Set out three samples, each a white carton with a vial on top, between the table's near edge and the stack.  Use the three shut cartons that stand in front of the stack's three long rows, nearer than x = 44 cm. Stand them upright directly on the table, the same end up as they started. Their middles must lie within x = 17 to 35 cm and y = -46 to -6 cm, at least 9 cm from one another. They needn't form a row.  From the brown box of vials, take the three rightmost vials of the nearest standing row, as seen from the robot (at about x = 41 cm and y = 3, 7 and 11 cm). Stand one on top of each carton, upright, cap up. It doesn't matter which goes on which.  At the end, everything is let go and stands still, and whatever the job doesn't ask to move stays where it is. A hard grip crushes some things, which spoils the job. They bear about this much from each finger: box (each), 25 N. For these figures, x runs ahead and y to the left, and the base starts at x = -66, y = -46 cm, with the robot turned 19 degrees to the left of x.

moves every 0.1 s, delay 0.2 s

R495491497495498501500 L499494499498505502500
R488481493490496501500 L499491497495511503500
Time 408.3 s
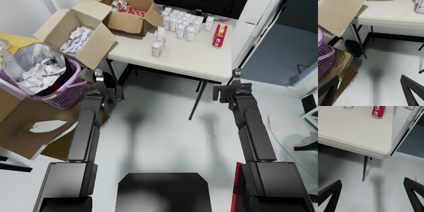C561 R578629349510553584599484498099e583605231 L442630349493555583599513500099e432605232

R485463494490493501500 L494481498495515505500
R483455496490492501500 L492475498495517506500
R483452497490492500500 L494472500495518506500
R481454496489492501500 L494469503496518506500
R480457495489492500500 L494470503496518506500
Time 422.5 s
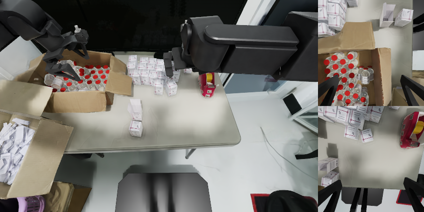C560 R522590333497597523599500513099e590536307 L436590340533595499496500400099e386537279

B510502497
B506501498
hold
hold
hold
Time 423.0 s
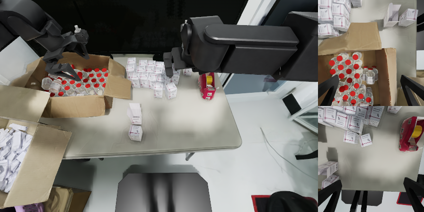C561 R520591332496597523599500515099e589537308 L434591337533595499498500400099e385538276

hold
R498509505500498500495
R496517511500496500495
R495529516499496500492
R493536517499495500492
R492535518499495500492e492516499
R493534519499494500492e491514499
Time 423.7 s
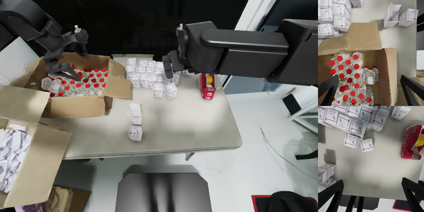C561 R517599338494597524597499525088e588541307 L434591337533595499499500400099e385538276

R495533521501493499492
R496537517500495499492
R499527508499498499492
R499523505499499499492
R498522505499498500492
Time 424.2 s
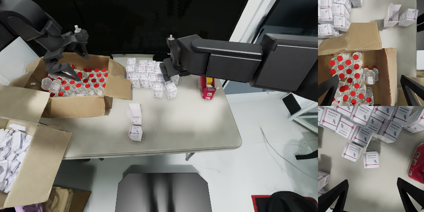C561 R514612346491597524593500536074e585547306 L434591337533595499499500400099e385538276

R499526503499499499492
R499523501499500499493
R498519500
R498515500
R499514499
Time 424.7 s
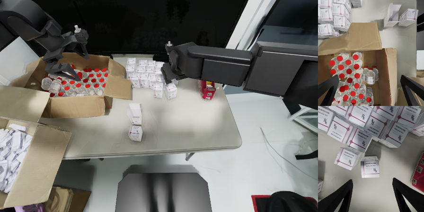C561 R513619349490596525593500538062e582551306 L434591337533595499499500400099e385538276

R499514499499499499500
R499511498
R499511497
R499512497
R499513496
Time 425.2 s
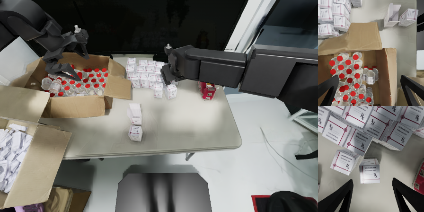C561 R513622351490596525592500538062e581552306 L434591337533595499499500400099e385538276

R499510496
R499507496
R498506496
R498505496
R498505496
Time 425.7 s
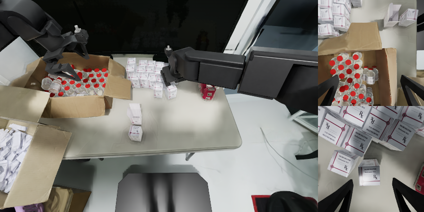C561 R513624351490597524592499538062e580553306 L434591337533595499499500400099e385538276

R500503498
hold
hold
hold
R500503500
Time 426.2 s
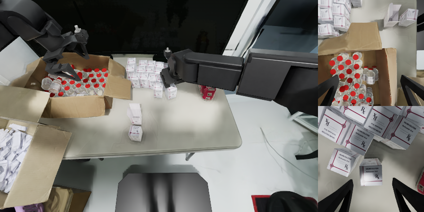C561 R513625350491597524592500539062e580554305 L434591337533595499499500400099e385538276

R500506500
R500507500
R500507499
R500507500
R500505500
R500505500
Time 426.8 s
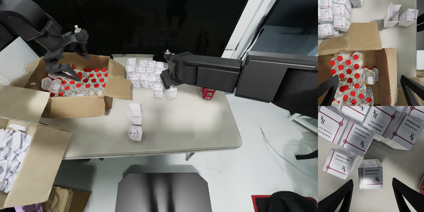C561 R513628350490597524592500539062e579556305 L434591337533595499499500400099e385538276

R500505500
R500507500
R500508499
R500505500
R500505500
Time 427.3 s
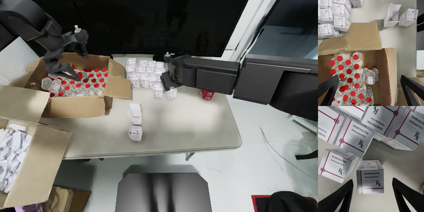C561 R513632350491597524592499539062e579557304 L434591337533595499499500400099e385538276

R499505501
R500506499
R500507499
R500507500
R500506500
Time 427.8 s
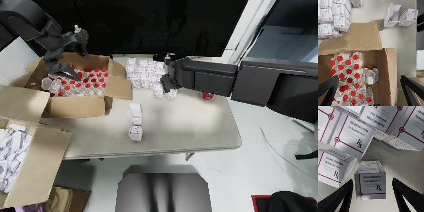C561 R513634350490597524592500539062e578559304 L434591337533595499499500400099e385538276

R500504500
hold
hold
hold
hold
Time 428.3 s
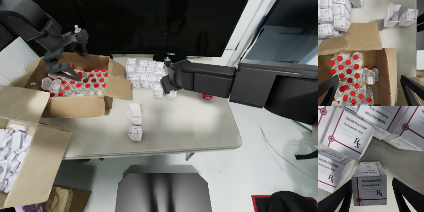C561 R513636350491597524592499538062e577559304 L434591337533595499499500400099e385538276

hold
R499499500500499501495
R499499500500499501495
R501499500500500500492
R501499500500501500492
R501499500500500500492
R500499500500499500492
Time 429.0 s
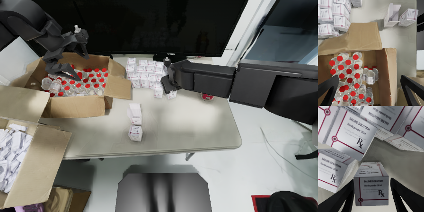C561 R513636350490597524592500539051e577559304 L434591337533595499499500400099e385538276

R501499500500500500492
R501499500500500500492
R501499500500500500492
R501499501500500500492
R500499501500500500495
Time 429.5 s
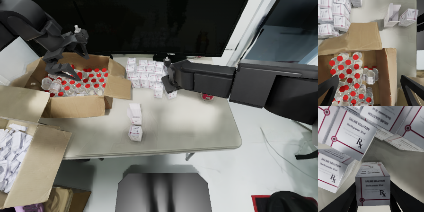C561 R512636350490597524592500539040e577559304 L434591337533595499499500400099e385538276

R500499501500500500495
R502491500500500500506
R503482500
R505477501
R509475507
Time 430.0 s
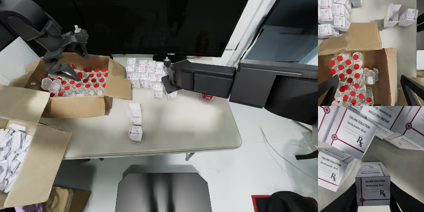C561 R512635348490597522592500540040e578559304 L434591337533595499499500400099e385538276

R508483507
R504490505
R501493504
R502494504
R502494504
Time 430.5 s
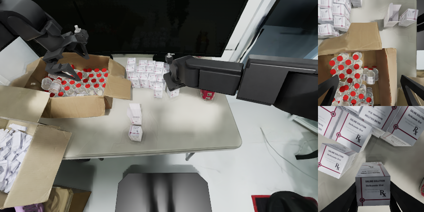C561 R514631348490597523592500540040e581556304 L434591337533595499499500400099e385538276

R502494504
R502494505
R502496504
R501498502
hold
hold
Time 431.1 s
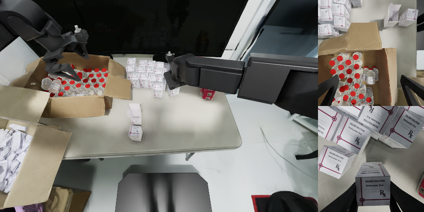C561 R515629349490597524592499540040e581556304 L434591337533595499499500400099e385538276

R498500490
R495500479
R490501466
R487505457 Le499491502
R487510451498497501500 Le499490502
R488509450498497501500 L495498501
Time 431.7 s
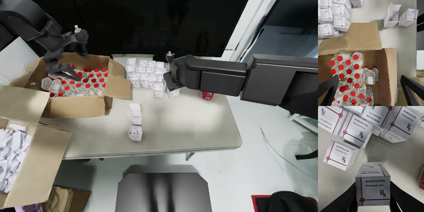C561 R513627342491596526593499537040e583557303 L435591337534594499498499400099e385537276

R488506452498498501500 L496497501
R488505454498498501500 L499498501
R487506453498497501500
R486506452498497500500e493521490
R485505451497497501500e490522490
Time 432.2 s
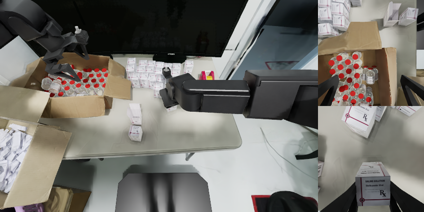C561 R510628324491596527593499537040e583562300 L434591337533595499498500400099e385536276

R482509449496497502500
R480508450497496502500
R480507454498496502500 Le500493501
R485513466498497501500 Le500492501
R489519479498497501500
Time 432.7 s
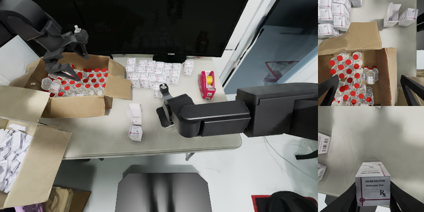C561 R508630306492596525593498537040e580569297 L434591337533594499499500400099e385535276

R493518488e497520485
R496515492e498518486 L502501499
R497512493 L502501499
R497507496 L502501499
R497504497500501501527
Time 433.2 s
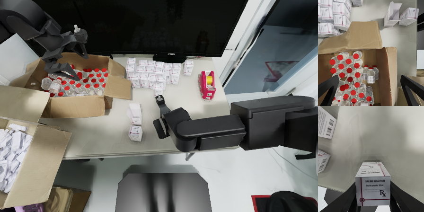C561 R506636301490597524591499540040e579575293 L433591337532595499499500400099e384534276

R497504496499501501527
R497504495499500500519
R496504495
R497504495
R497503496
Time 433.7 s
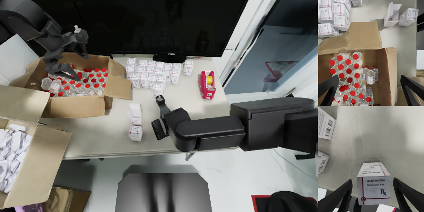C561 R506636302490596525592499540065e579576292 L433591337532595499499499400099e384534276

R496502496
R497491498 L500503503500500500495
R498481499 L500507505500500500495
R497472506501500501500 L501513508499499500492
R494466516502501502500 L503519511499499499492e510509510
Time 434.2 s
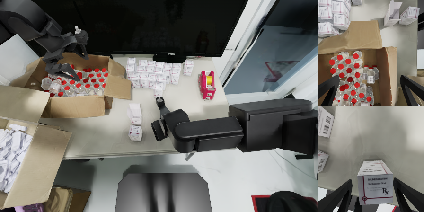C561 R506635299492597522593499538065e577575293 L433591337531595500498501400095e385534277

R493473528502504501500 L506525510498499499492
R492480536502507501500 L503524510498498499492
R493485542502510501500e491494507 L503525510498499499492
R495487545502511500505e491494506 L504524510498498498492
R495489545502512500505 L505523511498498498492e514510512
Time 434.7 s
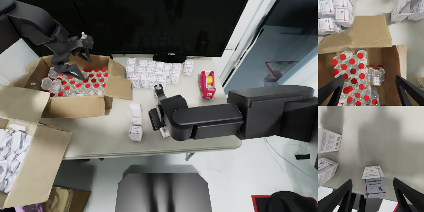C561 R503626310493597523595500531065e574570298 L432600343530596501498502400079e389538280

R495489542501511500500 L505523509497498498492e514507512
R495486545501511500500 L502523509497499500492
R496486545501511500500 L504520512499499499492
R496486544502511500500 L508520511499498498492
R496487543501512500500 L506525505498498498492e513501511
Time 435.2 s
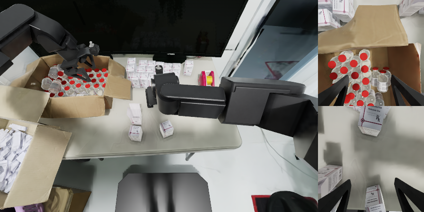C561 R500623328497597525599500513069e569568301 L432609349529596501498502400064e394542285

R496489540501511500500 L505525503497498498492e512496512
R497489535501510500500 L497521502497500503492
R499491528501509500500 L503510508500499500492
R500491521501506500500 L506506506500499499492
R499496516501503500505 L504508503499499500492
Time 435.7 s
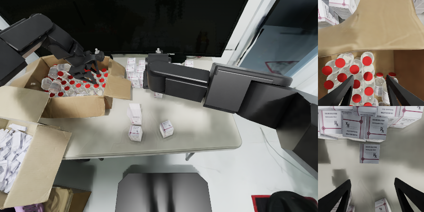C561 R498620343501597525600499497069e561565303 L432619351530595500499500400049e399543289

R499499514501502500505 L502509502499499500492e507493508
R498501512 L504509501499500499495e507492508
R498501510 L501506501
R499501509 L499506503
R499502507500502501500 L502507502
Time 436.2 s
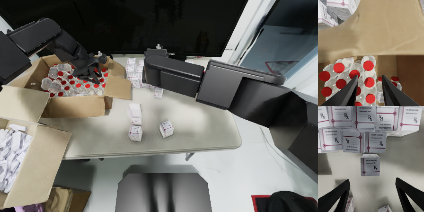C561 R498621348503596527600499494072e558564304 L433622351531595499499500400038e401542291

R499503506 L504507502
R498504504 L504506501
R499503501 L503505501
L503504501e505496505
L503503500e504496504
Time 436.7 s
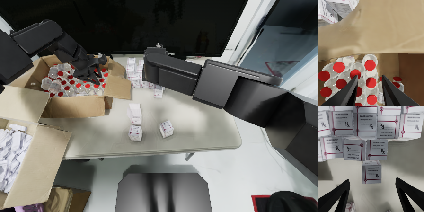C561 R498622351503596527600499492072e556565304 L432624351531595500499500400038e402542292

L503500501
L504498503
L503499503
L503499502
hold
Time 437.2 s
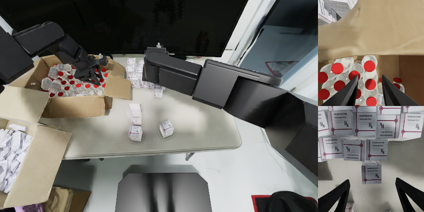C561 R497622351503596527600500492072e556565303 L433625351531595499499499400038e403541292

hold
hold
hold
hold
hold
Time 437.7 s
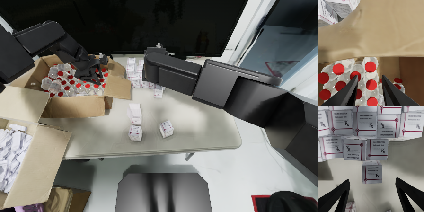C561 R497622351502596527600500492072e556566303 L433624351531595499500499400038e403541293

hold
R500510500
R500520500
R501530497
R502531497
R503518499
R502512500
R501511502
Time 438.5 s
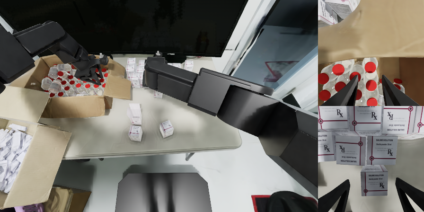C561 R497633350502597526600500492072e554570300 L433624351531595499500499400038e403541293

R501510499
R502508497
R501502500499501500495
R501500501500501500495
R500499501500500500492
